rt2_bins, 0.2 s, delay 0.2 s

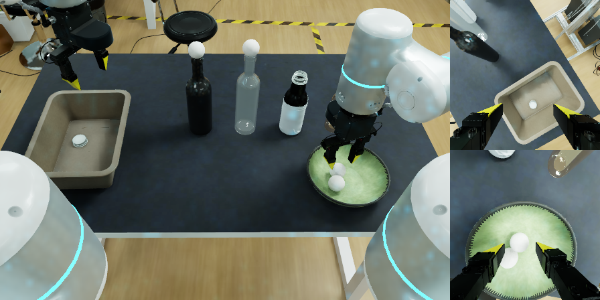R 636 -290 56, 0 0 -100, 33 -94 0, 52. L 735 312 252, 0 0 -100, -86 51 0, 81. Camera 44 17 789, 66 -2 -75, -1 -100 1

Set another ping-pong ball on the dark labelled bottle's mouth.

0 127 129 122 128 128 128 91 128 128 128 128 128 128 0
